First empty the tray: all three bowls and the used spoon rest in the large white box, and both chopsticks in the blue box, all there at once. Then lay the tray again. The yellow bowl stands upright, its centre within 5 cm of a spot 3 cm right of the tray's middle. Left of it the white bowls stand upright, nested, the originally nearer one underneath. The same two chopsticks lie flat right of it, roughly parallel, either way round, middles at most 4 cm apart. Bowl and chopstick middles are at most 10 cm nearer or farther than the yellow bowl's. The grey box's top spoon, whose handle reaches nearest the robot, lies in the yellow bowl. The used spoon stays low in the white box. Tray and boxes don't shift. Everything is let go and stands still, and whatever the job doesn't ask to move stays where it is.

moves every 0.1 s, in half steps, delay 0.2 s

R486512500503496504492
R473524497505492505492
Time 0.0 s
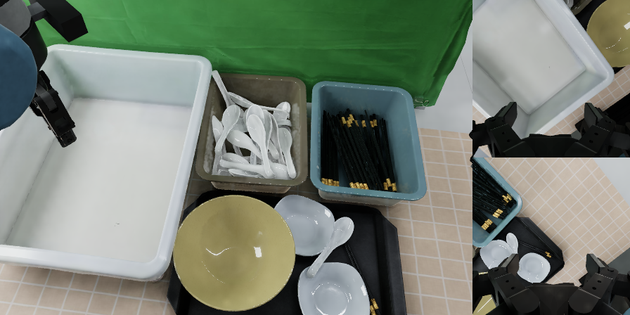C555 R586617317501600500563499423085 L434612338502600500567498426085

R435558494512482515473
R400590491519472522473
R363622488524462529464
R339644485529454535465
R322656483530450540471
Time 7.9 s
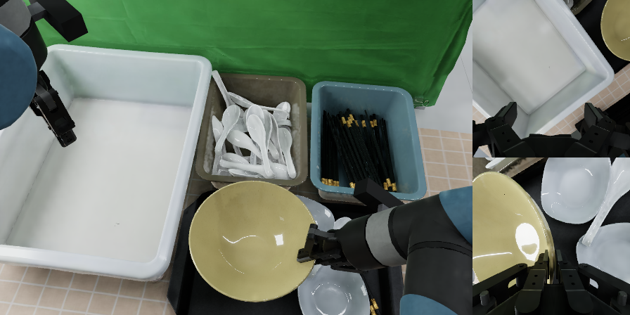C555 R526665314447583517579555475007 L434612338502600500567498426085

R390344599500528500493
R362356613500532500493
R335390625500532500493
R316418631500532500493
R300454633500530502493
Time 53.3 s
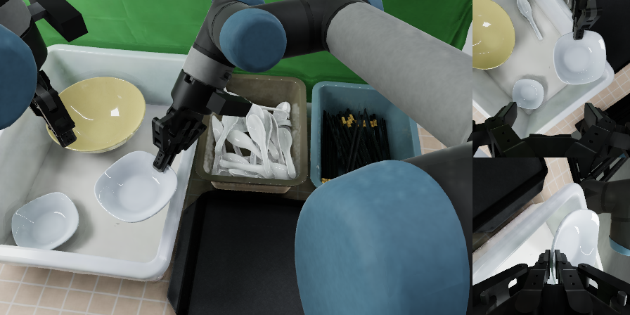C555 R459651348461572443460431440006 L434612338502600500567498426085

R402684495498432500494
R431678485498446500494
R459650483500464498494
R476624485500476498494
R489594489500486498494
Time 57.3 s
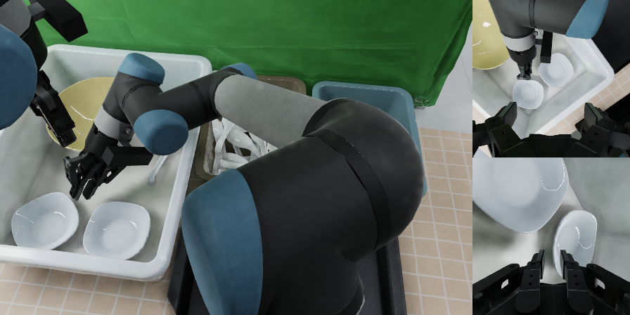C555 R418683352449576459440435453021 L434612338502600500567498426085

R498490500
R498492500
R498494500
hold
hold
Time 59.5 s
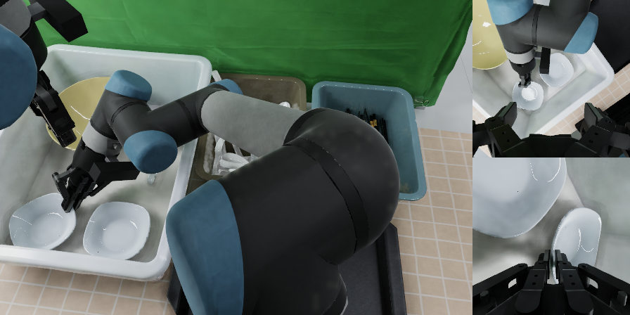C555 R412689348448576460441435453007 L434612338502600500567498426085

R502512498
R502510500
R502510500
R502510498
R504510497
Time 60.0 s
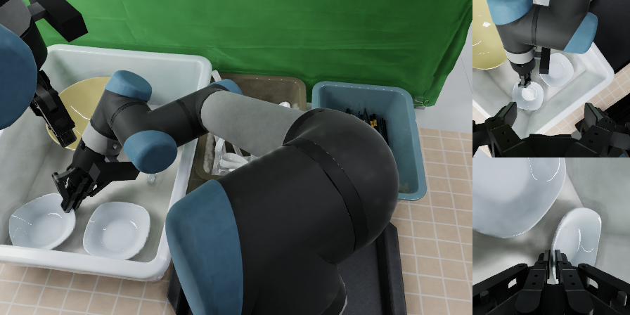C555 R412689348448575459441434453007 L434612338502600500567498426085

R504510497
R506502503498500500493
R509492507496500503493
R514470512495500505493
R519448520493500507493
R517440522495500507493
R515434520497500506493
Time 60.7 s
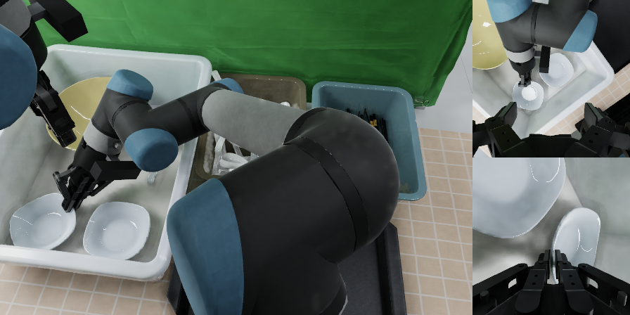C555 R413688348448574458442433454006 L434612338502600500567498426085

R510444517
R508456513
R505468509
R503476508
R501482506
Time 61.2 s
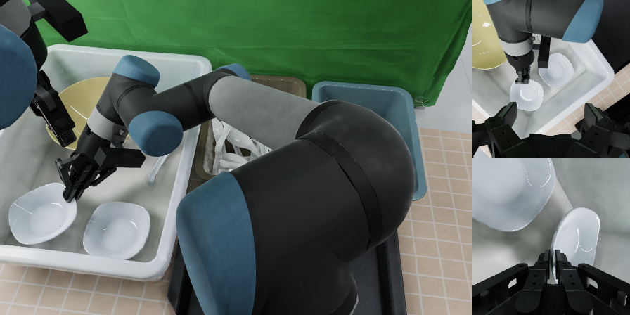C555 R414681350447572456443431456006 L434612338502600500567498426085

R501484506
R501486506
R501488506
R501492504
R500496502
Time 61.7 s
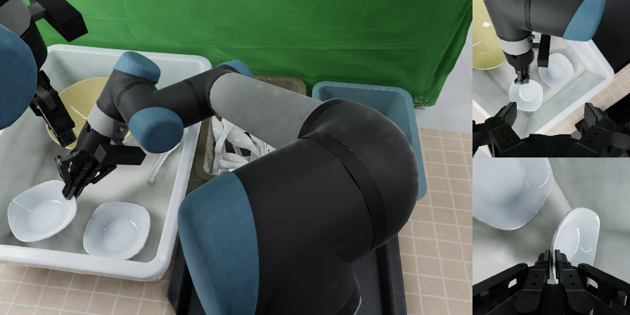C555 R415679350446572457443431455006 L434612338502600500567498426085

hold
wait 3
R509494495500504500493
R519484491500510500493
R552458479500522500493
R578434467500532500493
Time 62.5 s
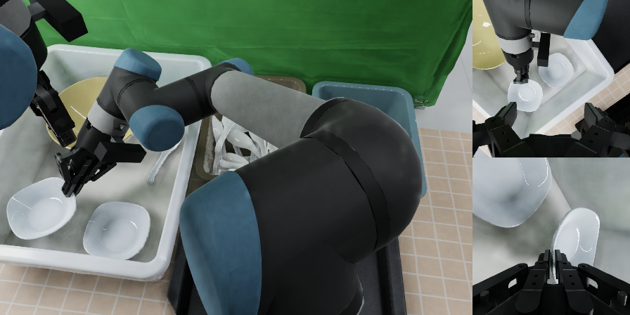C555 R415678351445572458443431455006 L434612338502600500567498426085

R617408454498544500493
R646390444498554500493
R669386435498558500493
R684386429498558500493
R696396428500556500493
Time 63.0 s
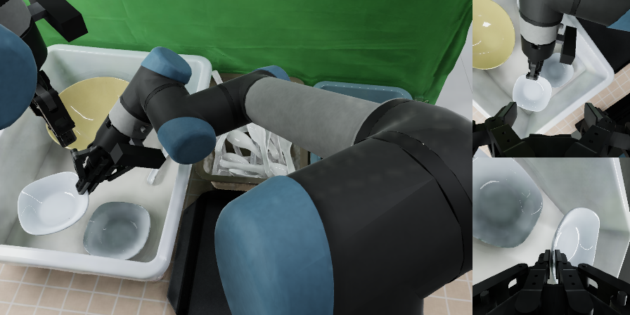C555 R430665345438572469436431468006 L434612338502600500567498426085

R704406425500552500493
R712422426500546500493
R718436425500542498493
R722456426498536498493
R726472426498530498493
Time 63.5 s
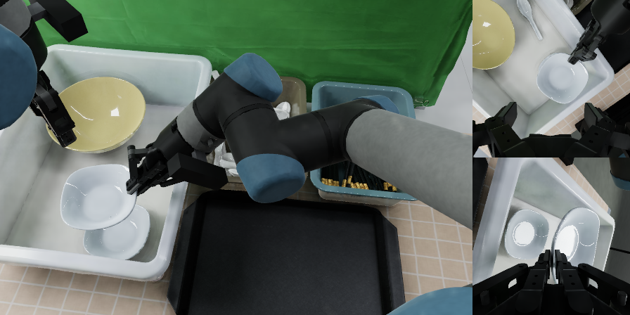C555 R460650335432572487430430486006 L434612338502600500567498426085

R722502424498526500493
R720526423498524500493
R690570425498522500493
R660604426498522500493
R608648435498520500493
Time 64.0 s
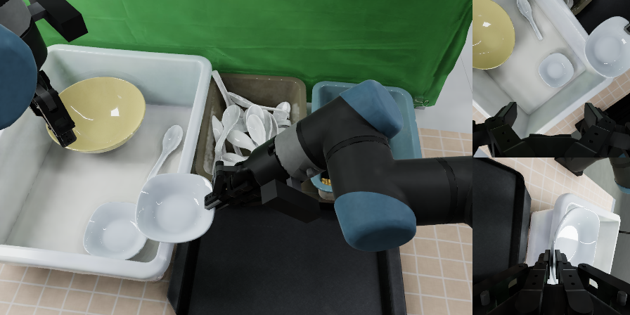C555 R494648325431572498428431497006 L434612338502600500567498426085

R567682443498518500493
R526686454500516500493
R497680464500512500493
R486650472498508500493
R483622478498506500493
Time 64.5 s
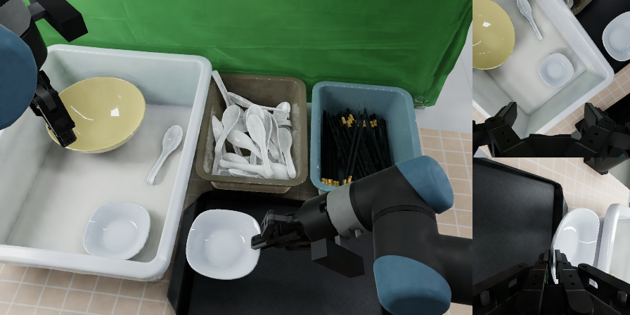C555 R507671317431572504428431503006 L434612338502600500567498426085

R488590483
R490568487
R495548491
R495534493
R497522494
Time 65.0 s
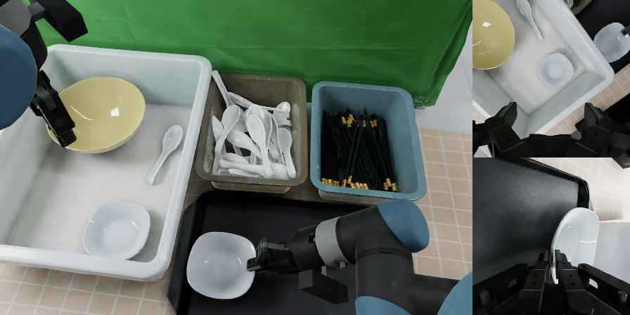C555 R505686315431572506428431505006 L434612338502600500567498426085

R497514494
R497510494498500500515
R497508494498500500515
R497506494498500500515
R497506494498500500515
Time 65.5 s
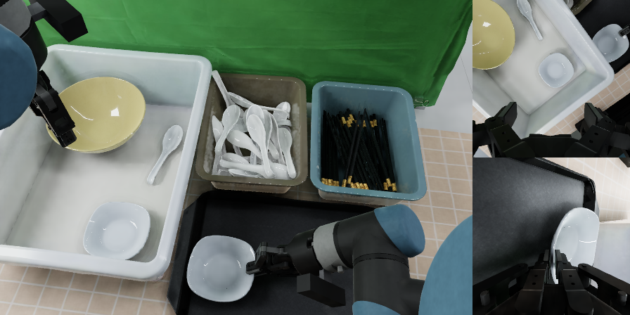C555 R505688315431572506428431505006 L434612338502600500567498426085

R499504496498500500506
hold
hold
hold
hold
